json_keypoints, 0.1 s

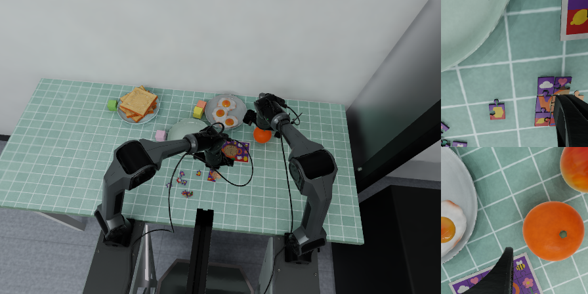R 404 -168 101, 23 -10 -97, -40 -92 0, 99. L 252 8 36, 0 -1 -100, -12 -99 1, 0. Camera -153 -37 979, 46 3 -89, 9 -100 2
{"right": {"points": [375.9, -155.7, 217.1, 427.1, -113.1, 100.9, 379.9, -222.3, 101.0]}, "left": {"points": [252.9, 8.3, 156.4, 251.3, -2.3, 36.5, 253.6, 17.6, 36.3]}}

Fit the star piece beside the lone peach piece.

{"right": {"points": [375.8, -155.6, 217.1, 427.2, -112.7, 100.9, 379.8, -222.7, 101.0]}, "left": {"points": [251.2, 6.5, 163.3, 250.0, -4.1, 43.4, 252.3, 15.8, 43.3]}}
